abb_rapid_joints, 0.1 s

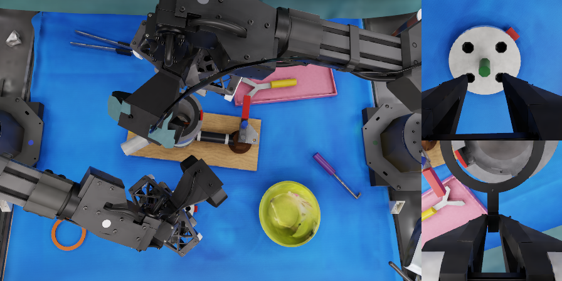R joints -4 31 -43 -8 104 -70, 65 23 236, 13 -4 -99, 43 90 2, 8. L joints -23 19 10 10 56 -70, -145 60 66, 11 -12 -99, -75 -66 0, 29. Camera -129 7 668, 21 -3 -98, 1 -100 3
T_ROB_R: MoveAbsJ [-4.5,31.1,-42.5,-7.5,104.2,-70.0], vmax, fine, tool0;
T_ROB_R: g_MoveTo 8.3;
T_ROB_L: MoveAbsJ [-23.4,19.3,10.0,10.2,56.4,-69.9], vmax, fine, tool0;
T_ROB_L: g_MoveTo 28.7;

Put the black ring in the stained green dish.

T_ROB_R: MoveAbsJ [-3.4,28.0,-36.0,-5.2,101.9,-60.6], vmax, fine, tool0;
T_ROB_R: g_MoveTo 0.0;
T_ROB_L: MoveAbsJ [-25.9,12.7,12.7,9.9,59.8,-71.6], vmax, fine, tool0;
T_ROB_L: g_MoveTo 28.2;
